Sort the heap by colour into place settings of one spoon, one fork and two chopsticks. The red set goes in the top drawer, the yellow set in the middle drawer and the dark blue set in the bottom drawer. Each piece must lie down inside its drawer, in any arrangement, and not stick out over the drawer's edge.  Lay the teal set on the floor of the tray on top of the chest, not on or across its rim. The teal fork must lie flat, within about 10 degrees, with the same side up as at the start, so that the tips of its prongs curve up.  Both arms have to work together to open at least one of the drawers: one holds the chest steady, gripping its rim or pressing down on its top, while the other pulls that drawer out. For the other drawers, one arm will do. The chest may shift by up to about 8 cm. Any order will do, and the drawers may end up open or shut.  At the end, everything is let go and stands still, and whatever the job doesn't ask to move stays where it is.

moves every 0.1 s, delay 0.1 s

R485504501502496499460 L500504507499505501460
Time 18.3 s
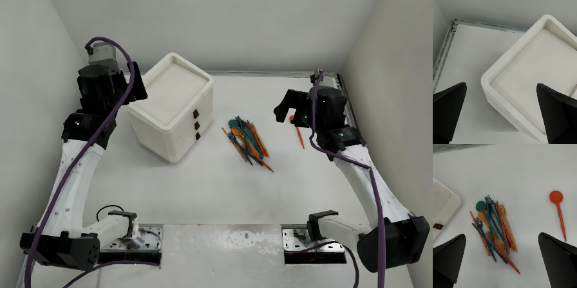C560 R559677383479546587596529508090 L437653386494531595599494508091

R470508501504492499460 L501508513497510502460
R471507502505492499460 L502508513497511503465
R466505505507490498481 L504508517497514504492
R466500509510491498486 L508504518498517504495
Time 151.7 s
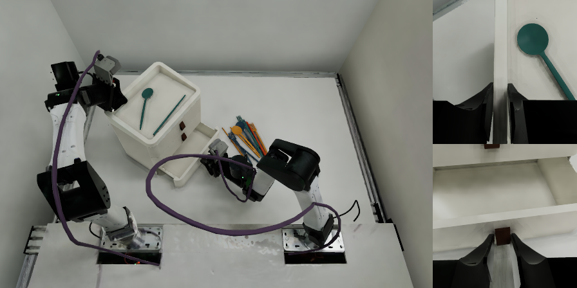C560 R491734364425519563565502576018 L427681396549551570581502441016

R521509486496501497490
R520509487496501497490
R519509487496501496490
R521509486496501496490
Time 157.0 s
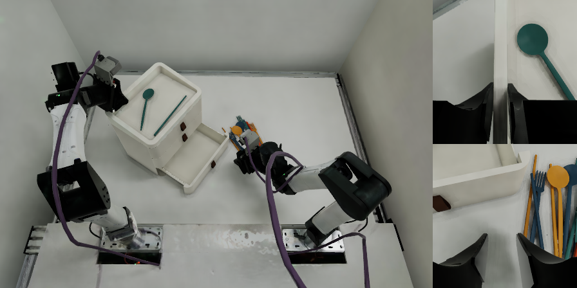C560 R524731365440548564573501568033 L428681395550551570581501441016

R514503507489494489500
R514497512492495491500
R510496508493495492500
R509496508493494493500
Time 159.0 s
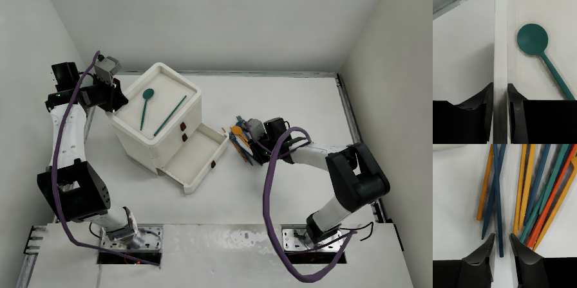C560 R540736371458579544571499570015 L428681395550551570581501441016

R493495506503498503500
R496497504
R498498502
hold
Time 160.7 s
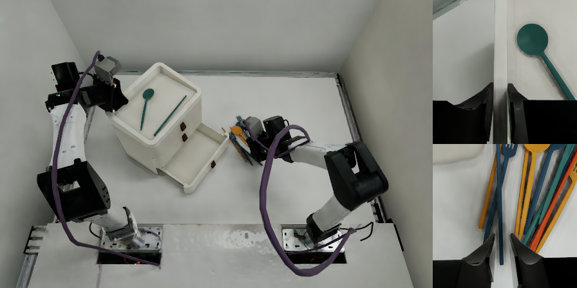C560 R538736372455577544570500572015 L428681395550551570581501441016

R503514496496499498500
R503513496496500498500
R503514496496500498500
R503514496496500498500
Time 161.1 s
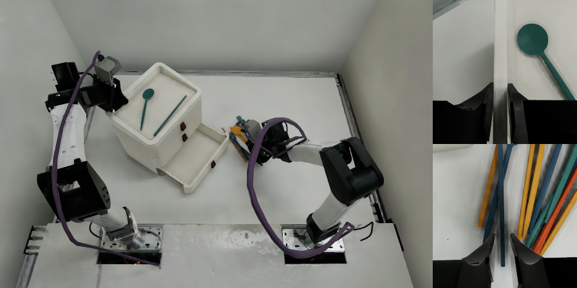C560 R539740371456580541570502572015 L428681395550551570581501441016

R502510497497500498500
R502506498
R502504498
R502504499
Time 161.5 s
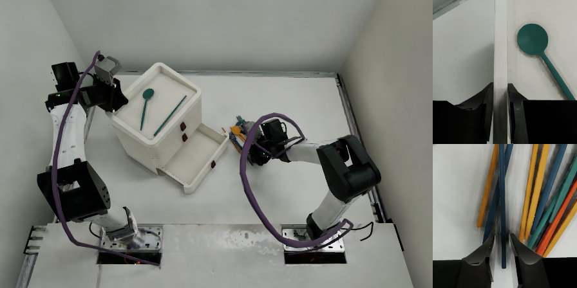C560 R539742371457581539570502572015 L428681395550551570581501441016

R502504499498500499485
R501504499498500499485
R502504498498500499492
R502504496
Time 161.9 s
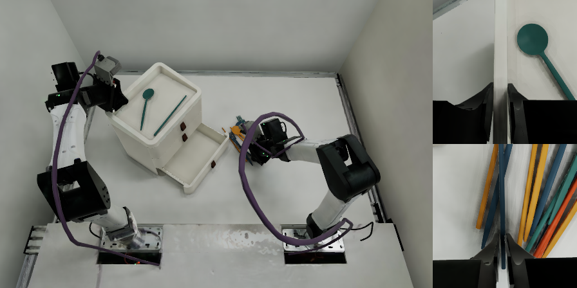C560 R539742371457581539570502572005 L428681395550551570581501441016

R502504496
R502504496
R502496497500500500496
R501489499
R501477499501500500496
R500464500501501500496
R498455503501507501496
R494449510503512502496
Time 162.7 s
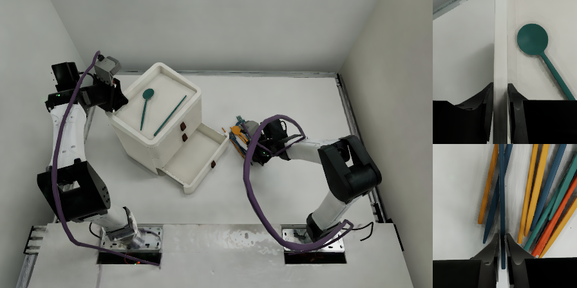C560 R539739370458583537570503572005 L428681395550551570581501441016

R492454514504519501496
R492463513502524501496
R491469511501527500496
R491470513501529501496
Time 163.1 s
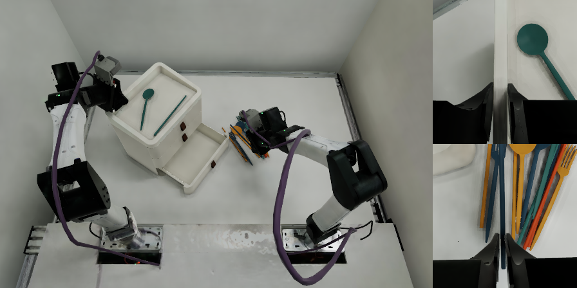C560 R537729375464582544579502562005 L428681395550551570581501441016

R493470516502531501496
R493472516501532501496
R494476515500532500496
R495477513500532500496
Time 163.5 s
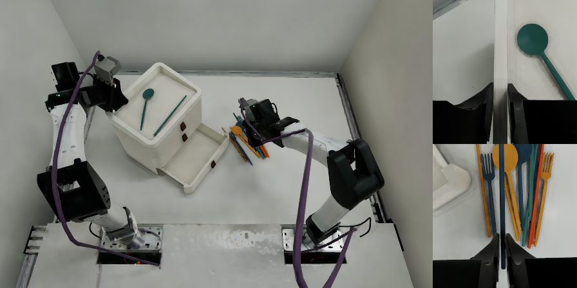C560 R532721380475582552591502541005 L428681395550551570581501441016

R496477513501532500496
R497476512501532499496
R497475512501532499496
R497475512501532499496
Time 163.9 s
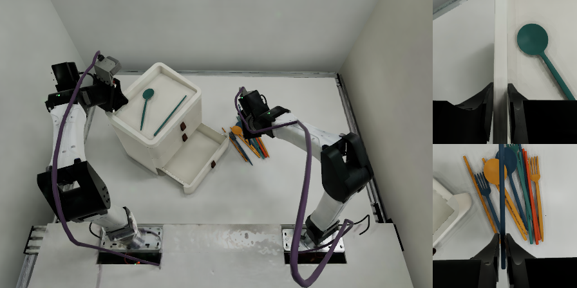C560 R529716386489583555599502516005 L428681395550551570581501441016

R499478508501529499496
R502481505501525498496
R505487501502518498496
R506491498502512498496
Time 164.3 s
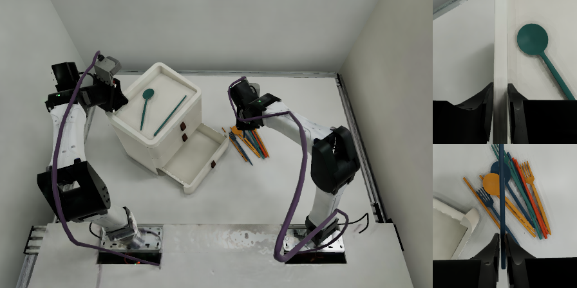C560 R526711390502583556600502493005 L428681395550551570581501441016

R506493497502508498496
R504492499503506498496
R502491501504505499496
R501491502504504499496
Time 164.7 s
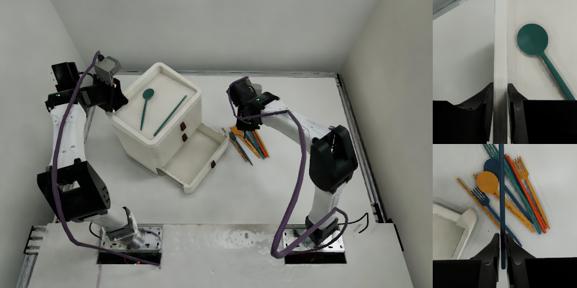C560 R527711390506584554599501487005 L428681395550551570581501441016

R500491502504503499496
R500492502503502500496
R501494501
R501496501
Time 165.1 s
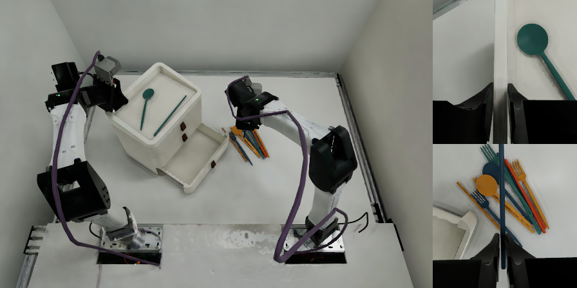C560 R527710390509582556599500484005 L428681395550551570581501441016

R501496500
R500497500
R500497500
R500497500
R500497500
R500497500
R500497500
R500497500
R500497500
R500498500
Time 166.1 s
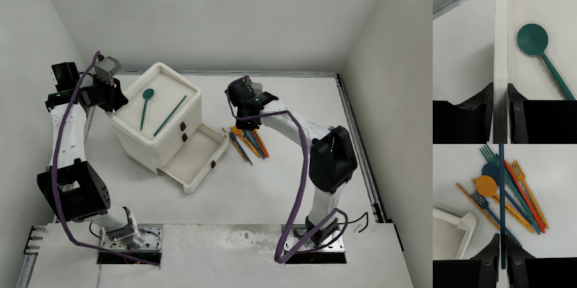C560 R527710390509582556599500484005 L428681395550551570581501441016

hold
hold
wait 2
R487503493500503504496
R474506486500506508496
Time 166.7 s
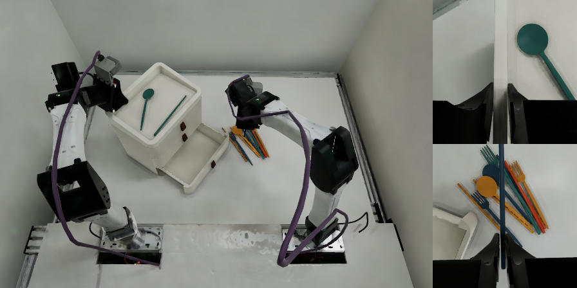C560 R527709390509582557599501484005 L428681395550551570581501441016

R462508479500508512496
R455510475500510514496
R456512475500511514496
R458514477500513514496
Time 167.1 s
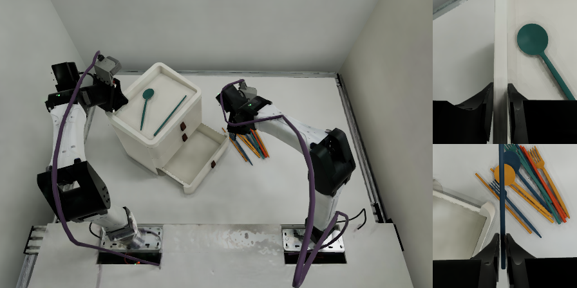C560 R517709385504582557597510479005 L428681395550551570581501441016

R459517478500514514496
R460519479499514513496
R460522480499514513496
R460525480499515512496
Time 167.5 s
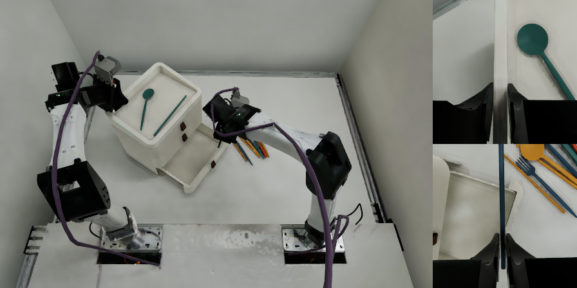C560 R505708377496582558592525471005 L428681395550551570581501441016

R461527481499515512496
R460527481500515511496
R459526482500515512496
R460525483500515511496
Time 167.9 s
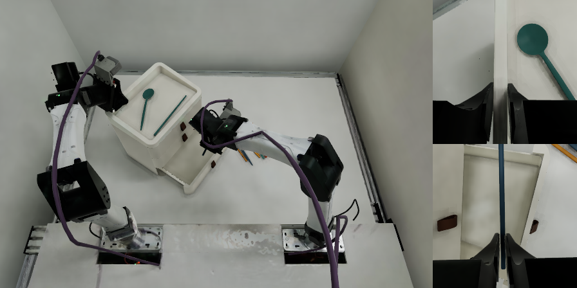C560 R493710370492581558585536461005 L428681395550551570581501441016

R461531487500514509496
R462535491500513507496
R471532496500511505496
R481536501499508500496
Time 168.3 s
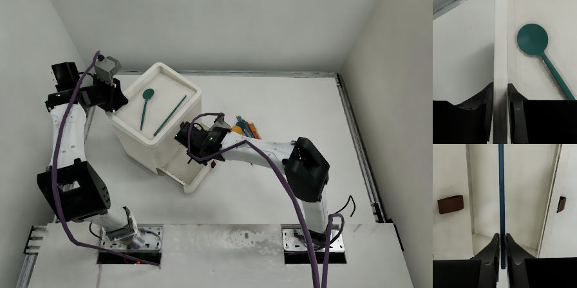C560 R482716365490581557577543452005 L428681395550551570581501441016

R489535504498506497496
R491534507499505495496
R495533505499503494496
R499533503498502493496
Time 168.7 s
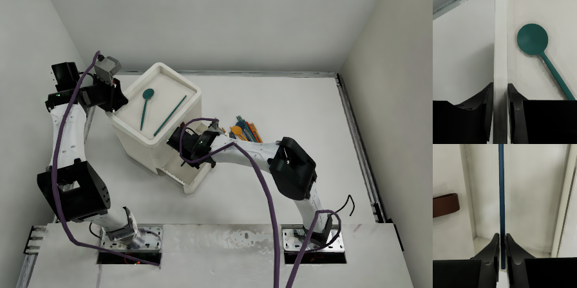C560 R477722366491582556574543448005 L428681395550551570581501441016

R502530501498502493496
R501528501498502493496
R503528501498502493496
R504528500498501492496
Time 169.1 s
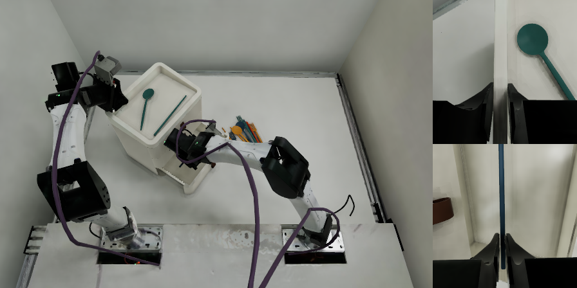C560 R475726367493583556574542447005 L428681395550551570581501441016

R505529499498501492496
R506528500498501492496
R506525499498501493514
R507523499498501493512
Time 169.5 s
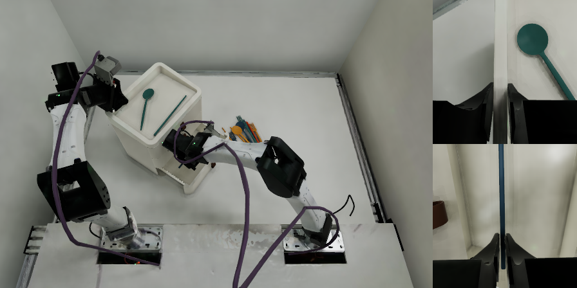C560 R474729367494583555575540447005 L428681395550551570581501441016

R507521499499501494510
R507520499499501494500
R507520499499501494500
R507520499499501494500
